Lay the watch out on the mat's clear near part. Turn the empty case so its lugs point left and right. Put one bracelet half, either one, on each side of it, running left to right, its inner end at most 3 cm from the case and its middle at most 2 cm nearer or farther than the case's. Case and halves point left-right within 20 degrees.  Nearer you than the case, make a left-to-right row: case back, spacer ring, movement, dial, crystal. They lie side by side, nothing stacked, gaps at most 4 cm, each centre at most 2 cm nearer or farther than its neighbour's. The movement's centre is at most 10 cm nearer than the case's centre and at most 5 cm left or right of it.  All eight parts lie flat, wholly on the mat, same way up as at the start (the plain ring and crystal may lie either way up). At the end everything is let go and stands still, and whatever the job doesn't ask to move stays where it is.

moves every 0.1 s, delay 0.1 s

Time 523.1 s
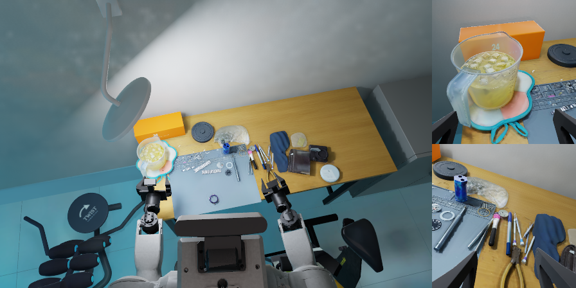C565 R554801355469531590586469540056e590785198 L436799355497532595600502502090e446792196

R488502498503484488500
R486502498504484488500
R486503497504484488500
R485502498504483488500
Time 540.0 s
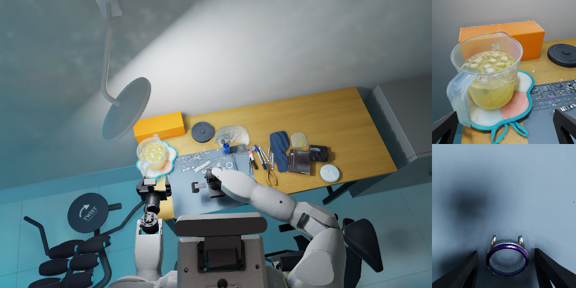C565 R499832347500600498485502599054e593780295 L436799355497532595600502502090e446792196

R504483534501493500500
R505489542502493500500
R502495537501495500500
R498497528500496500500
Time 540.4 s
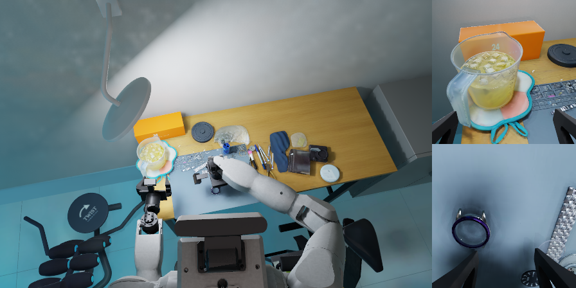C565 R501827359500600499477501597054e592776300 L436799355497532595600502502090e446792196

R498498519500497500500
R499499515501496501500
R500500515501496501500e501490512
R501501514500496500500e502488514
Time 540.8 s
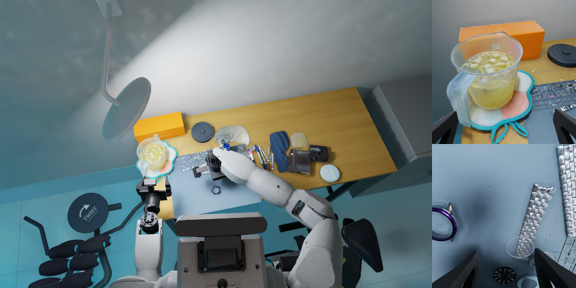C565 R500828366499600498471501596054e589775305 L436799355497532595600502502090e446792196

R503497515501497499500
R502495516
R501501507501498500500
R501505503500496500500e503493506
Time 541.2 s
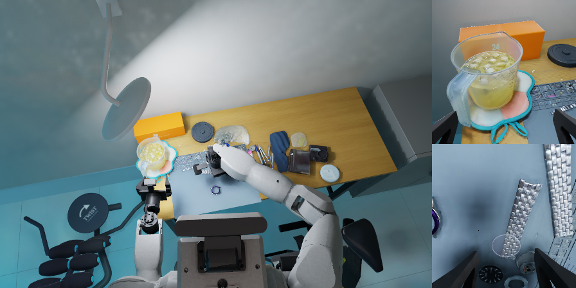C565 R501827371500600499467500594054e589772308 L436799355497532595600502502090e446792196

R499507500500496500500e504492507
R502505501500497499500
R504498507
R504497506
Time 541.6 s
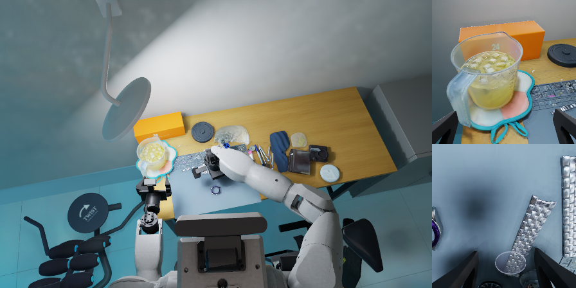C565 R499831369499600498462502593054e589771309 L436799355497532595600502502090e446792196

R503498503
R502499502
R502499502
R501499502
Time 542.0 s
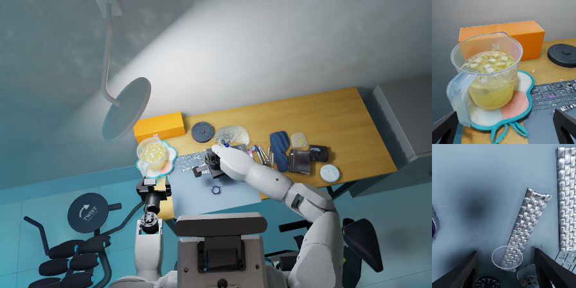C565 R500831370500600498463502593054e589771309 L436799355497532595600502502090e446792196

hold
hold
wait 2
R501501499500507500495
R502501498500515500495
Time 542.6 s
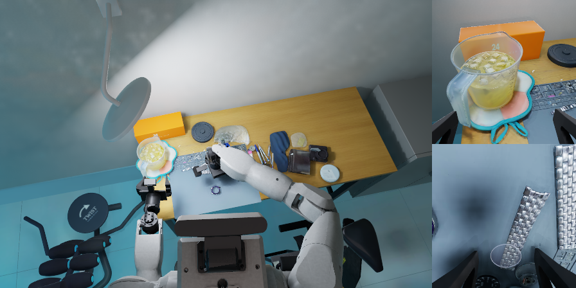C565 R500830371500600499466501594052e589771309 L436799355497532595600502502090e446792196

R503503497500518500494
R502505494499518500500
R500508493499510500500
R499509495
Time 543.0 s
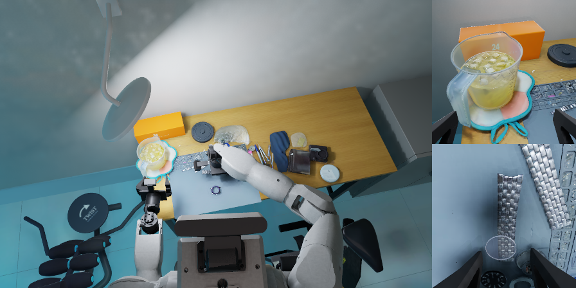C565 R502830371500600500487500599046e589772308 L436799355497532595600502502090e446792196

R498509497
R498509498
R499507498
R498506497
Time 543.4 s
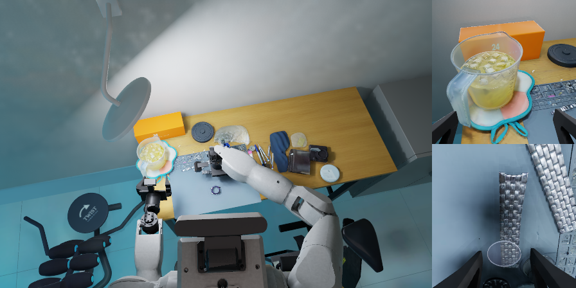C565 R502832371499600500488500599046e589773306 L436799355497532595600502502090e446792196

R499505497
R498504497
R498504497
R499505497
R498504497
R499504497
R499504497
R500504497
R499504497
R500503497499500500495
R500501497499500500495
R500501496499500500492
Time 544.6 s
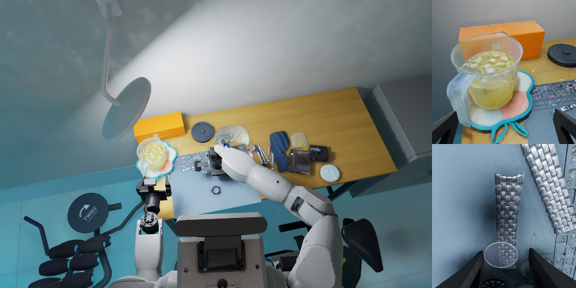C565 R502832372499600501489499599041e588773306 L436799355497532595600502502090e446792196

R500502496499500500492
R500502496499500500492
R500502496498500500492
R500501495498500500492
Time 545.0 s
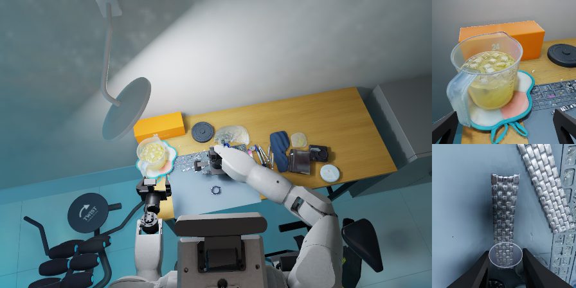C565 R502832372499600502489498599030e588773306 L436799355497532595600502502090e446792196

R500501495498500500492
R500502496499500500495
R500502497499500500495
R500501497499500500506
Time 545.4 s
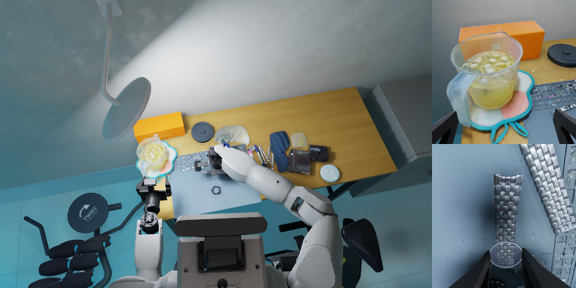C565 R502832372499600501488499599030e588773306 L436799355497532595600502502090e446792196

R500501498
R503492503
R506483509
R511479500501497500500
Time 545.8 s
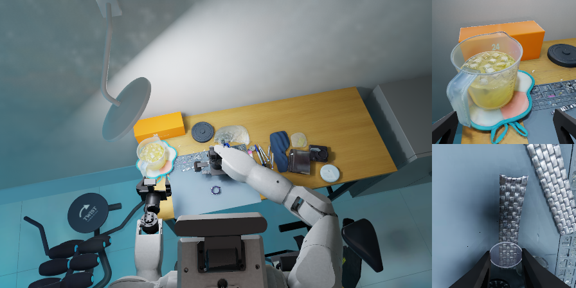C565 R502832370499600498488502599030e589773306 L436799355497532595600502502090e446792196

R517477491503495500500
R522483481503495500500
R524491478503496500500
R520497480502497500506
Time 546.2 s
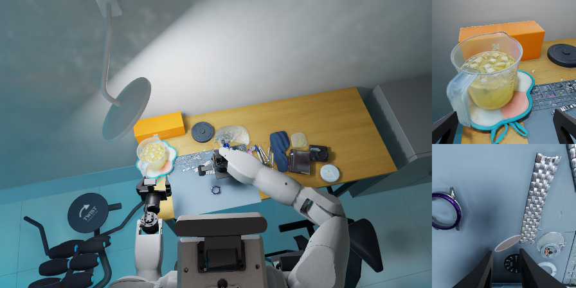C565 R507826364499600498482502598025e597771304 L436799355497532595600502502090e446792196

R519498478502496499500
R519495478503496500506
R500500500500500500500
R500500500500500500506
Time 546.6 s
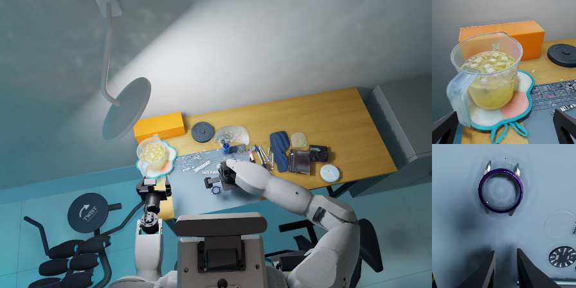C565 R515829350500600494478506597020e606770298 L436799355497532595600502502090e446792196

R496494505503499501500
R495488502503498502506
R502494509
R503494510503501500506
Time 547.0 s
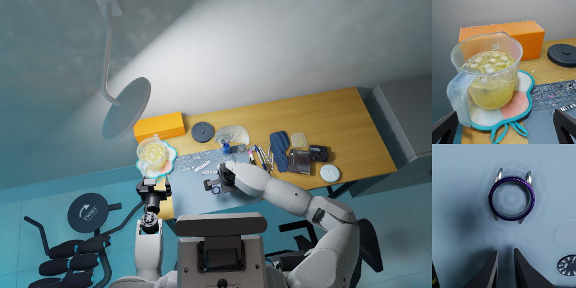C565 R513829350499600495476505597015e606771297 L436799355497532595600502502090e446792196

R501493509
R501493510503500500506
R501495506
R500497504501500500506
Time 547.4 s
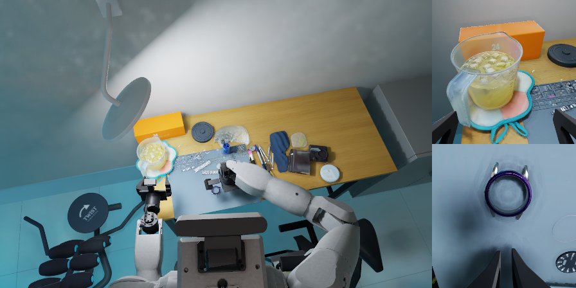C565 R513828351500600496477504597010e606771297 L436799355497532595600502502090e446792196

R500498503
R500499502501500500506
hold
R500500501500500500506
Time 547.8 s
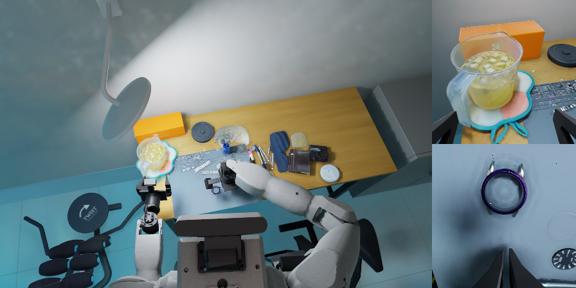C565 R513828352500600496477504597004e606770298 L436799355497532595600502502090e446792196

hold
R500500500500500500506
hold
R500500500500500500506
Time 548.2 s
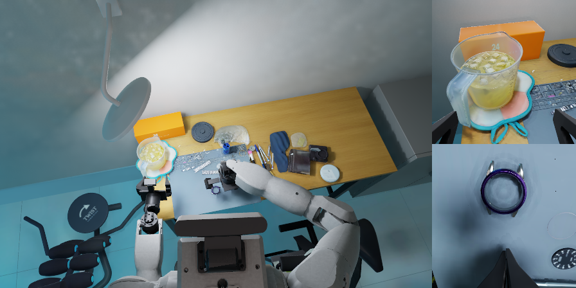C565 R513828352500600496477504597000e606770298 L436799355497532595600502502090e446792196

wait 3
R499494502500492500540
R497488505500484500540
R496489510501481500531
R495494510501481500511
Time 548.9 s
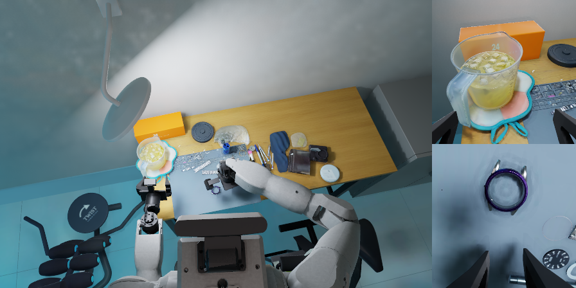C565 R513825354500600497459502591041e606768301 L436799355497532595600502502090e446792196

R495499509501481500500e501485517
R495501509501481500500e501483518
R496497511501481500500
R496494517502482501500
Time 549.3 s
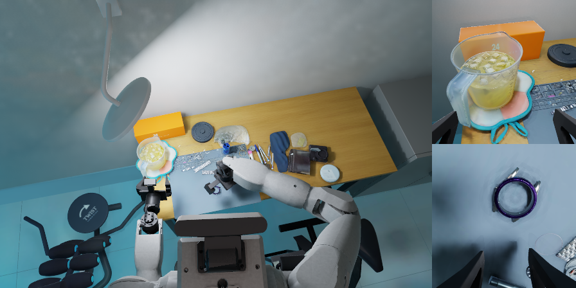C565 R511826355501600497437503578043e606764306 L436799355497532595600502502090e446792196

R496497513501481500500
R494500508500481500500e497486516
R492500508500481500500e497485516
R494497511501481500500
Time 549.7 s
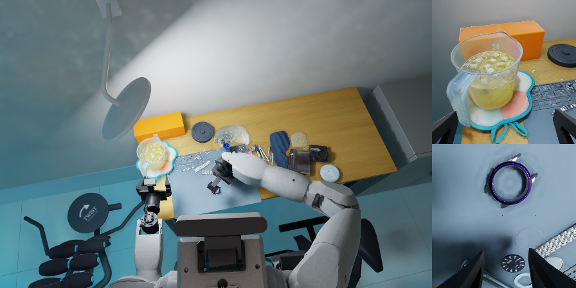C565 R510826359501600498419502558043e605760311 L436799355497532595600502502090e446792196

R493495515502481501500
R494497512502481500500
R494500509501481500500
R493500509501481500500
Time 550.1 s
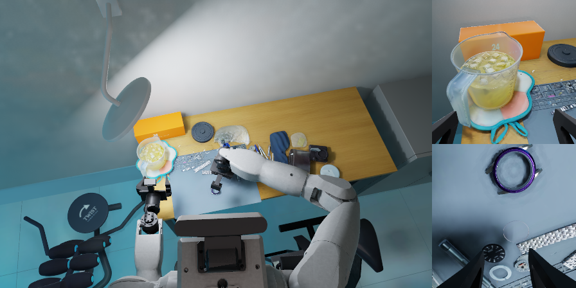C565 R507824365500600500405500530043e604755316 L436799355497532595600502502090e446792196

R495502508501481500500e496489511
R496503506501481500500e497490510
R498502507501486500500
R498504504501492500500
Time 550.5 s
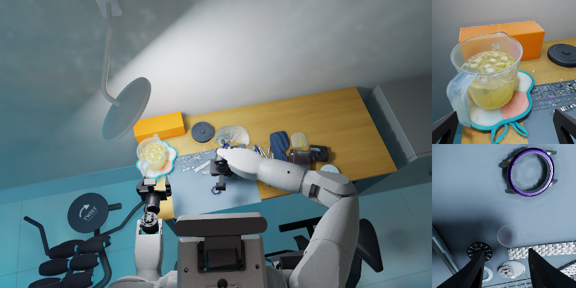C565 R506826366500600500400500507043e602753318 L436799355497532595600502502090e446792196

R498507501500494500500
R498508498500494500500
R499505499500497500500
R499502499
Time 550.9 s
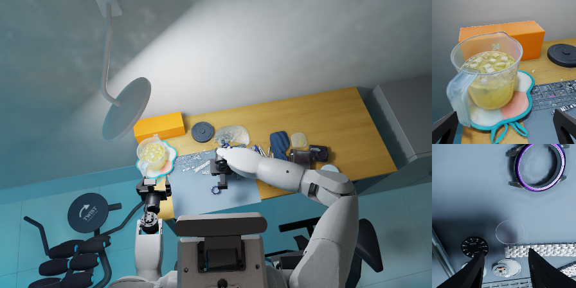C565 R506828367500600501400500498043e602752319 L436799355497532595600502502090e446792196

R498501499
hold
R498501499
hold
hold
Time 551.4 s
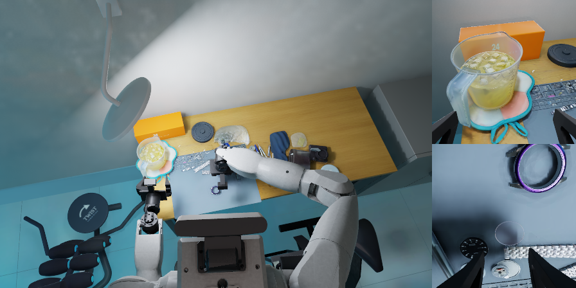C565 R506828367500600501400500498043e602752319 L436799355497532595600502502090e446792196

hold
R499503495
R498504492
R498505491
R499507493
R500508497
R501508500
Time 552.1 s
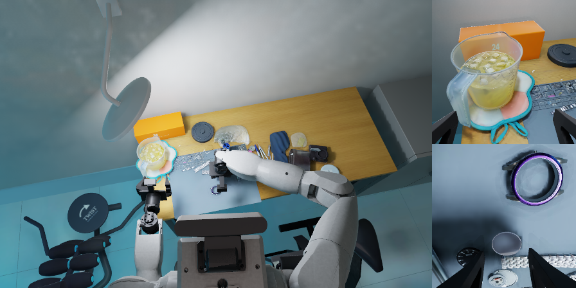C565 R505829365500600501400500497043e602753318 L436799355497532595600502502090e446792196

R501508500
R501507499
R500504499
R500502499
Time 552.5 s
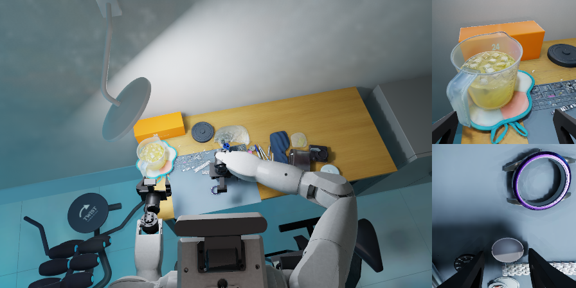C565 R505832365500600501400500498043e601754318 L436799355497532595600502502090e446792196

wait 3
R500502500
R500503500
R500502499
hold
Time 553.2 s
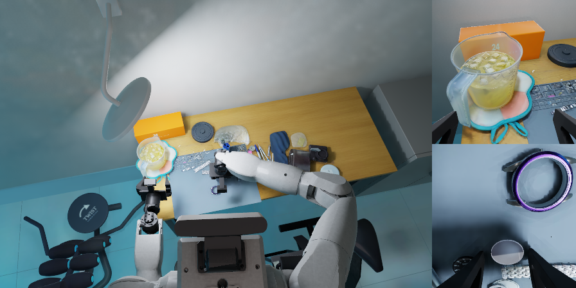C565 R505833365500600501400500498043e601754318 L436799355497532595600502502090e446792196

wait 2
R500501500500500500495
R500501500500500500495
R500501500500500500492
R500501500500500500492
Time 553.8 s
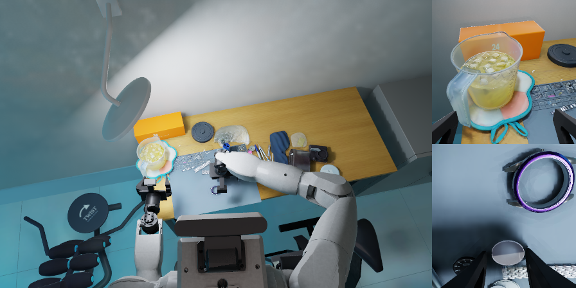C565 R505833365500600501400500498036e601754318 L436799355497532595600502502090e446792196

R499501500500500500492
R498500500500500500492
R498500499500500500492
R498500499500500500495
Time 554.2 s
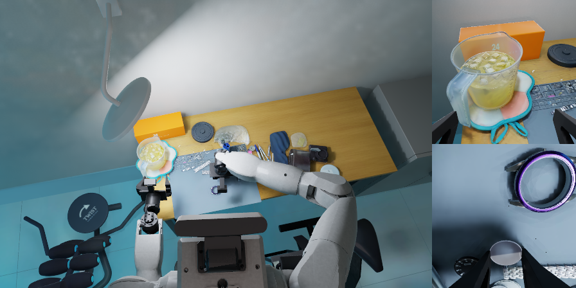C565 R505833365500600501400500498030e601755318 L436799355497532595600502502090e446792196

R500501500500500500495
R500500500500500500506
R503491504
R506482508
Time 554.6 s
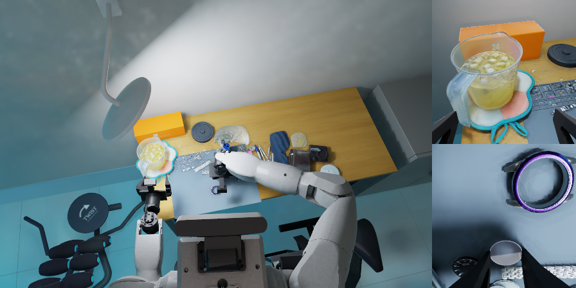C565 R505833365500600501400500498030e602754318 L436799355497532595600502502090e446792196

R514480496500503500500
R520480484501506500500
R518489486500505499500
R520498482499504498500
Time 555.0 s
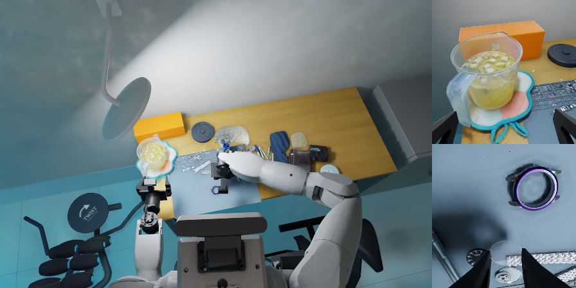C565 R508826362498600501400498502030e606752316 L436799355497532595600502502090e446792196

R520501474499505499500
R519500469499504500500
R525501471499505499500
R525500472500505498500
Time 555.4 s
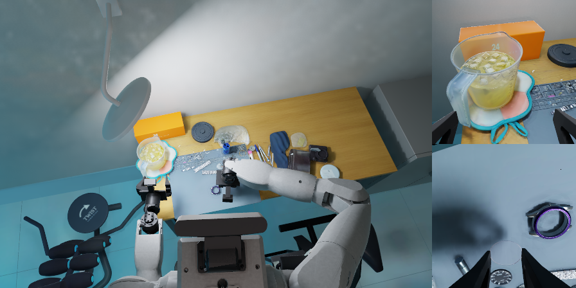C565 R515826350498600500400498509030e614752310 L436799355497532595600502502090e446792196

R523499473500505498500
R515499484500503499500
R513501488500503499500
R514501488500505499500
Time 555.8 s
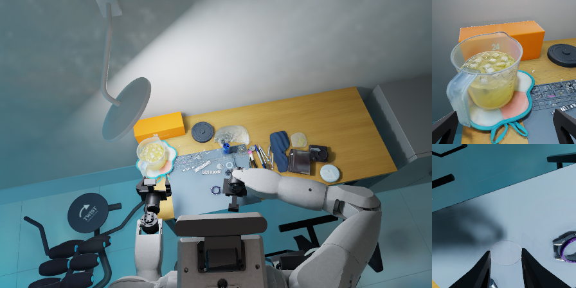C565 R520827342499600499401499514030e621751304 L436799355497532595600502502090e446792196

R512501486500504499500
R511501492
R506505498500504499500
R504506501500505500500
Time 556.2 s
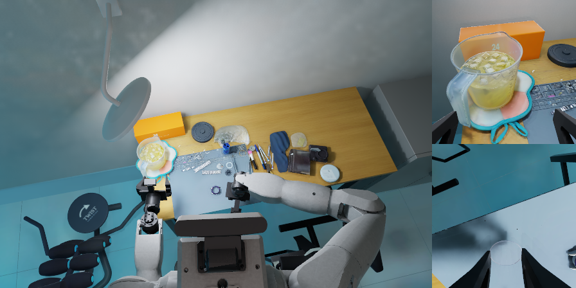C565 R523828338500600499402500519030e623752301 L436799355497532595600502502090e446792196

R502507501500505500500
R504507501500503499500
R503506502
R502503502
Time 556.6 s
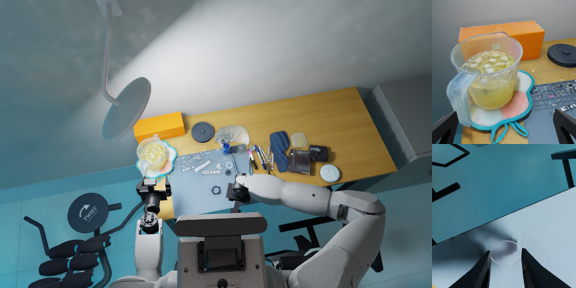C565 R524831338500600499403500523030e623753300 L436799355497532595600502502090e446792196

R501503502e499505497
R501504502
R502504500
R502500501
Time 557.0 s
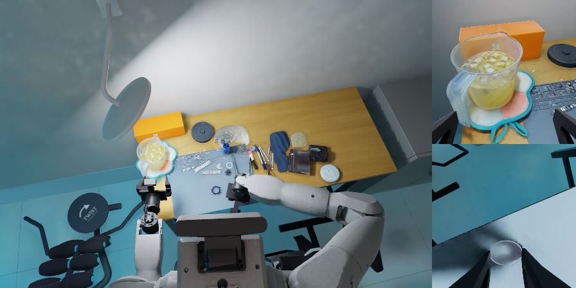C565 R524832338500600499403500524030e623754300 L436799355497532595600502502090e446792196

R502499502
R502499502
R501498502
R501498502
R502499502
hold
R501499501500500500516
R501499500500500500516
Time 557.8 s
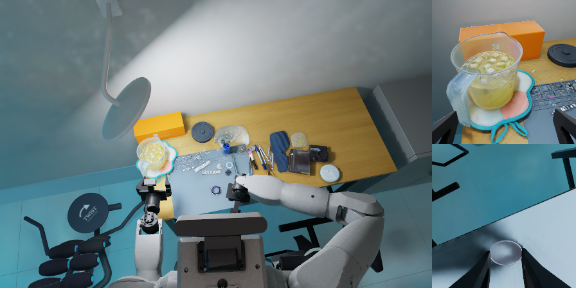C565 R524833338499600499403500523035e623754300 L436799355497532595600502502090e446792196

R503491503500500500510
R503482505
R498480517500503500500
R494482531500506500500
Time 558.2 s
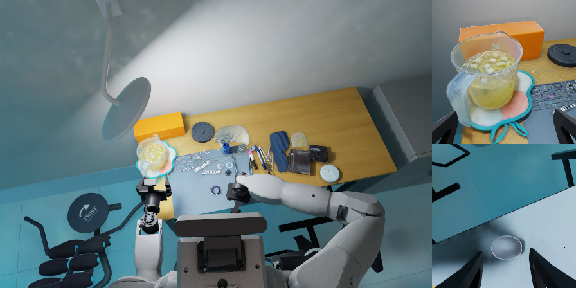C565 R524828340500600498403500524045e622753301 L436799355497532595600502502090e446792196

R491490538501507500500
R486496537501506501500
R488499529500505500500
R490500528500504500500
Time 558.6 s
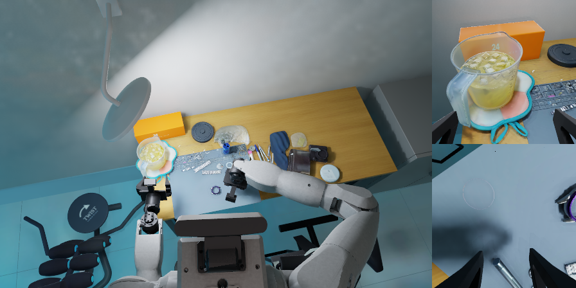C565 R521826353500600499405500532045e618753306 L436799355497532595600502502090e446792196

R490499527500504500500
R490499525500504500500
R491497520500503501500
R493499515500503501500
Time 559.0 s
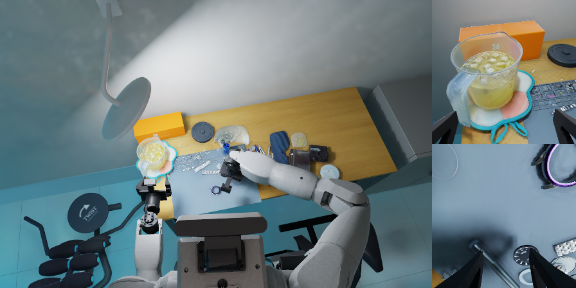C565 R518827363500600499407501537045e612754311 L436799355497532595600502502090e446792196

R495501512500503500500
R496502510500503500500
R495500508500503501500
R496499508
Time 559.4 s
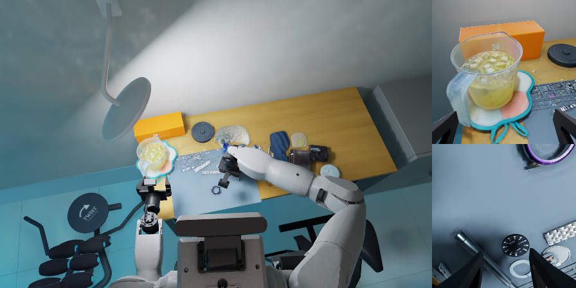C565 R516827368500600499409501541045e608755313 L436799355497532595600502502090e446792196

R497500507500502500500
R497502504500504500500
R496504501500506501500
R498505500500505501500e499499502
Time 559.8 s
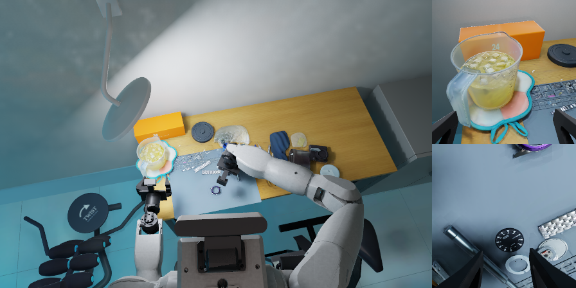C565 R516828370501600499410501544045e607755314 L436799355497532595600502502090e446792196

R499503499e500497502
hold
hold
R499498501
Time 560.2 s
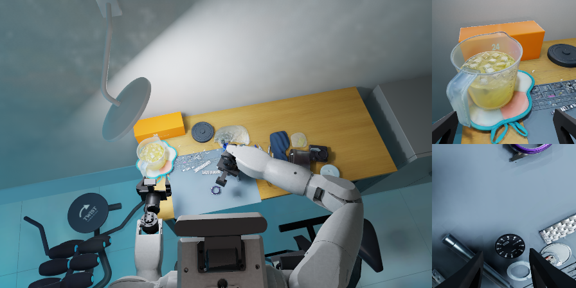C565 R516829369500600499412501547045e607755314 L436799355497532595600502502090e446792196

hold
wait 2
R498504499
R497507498
R496507497
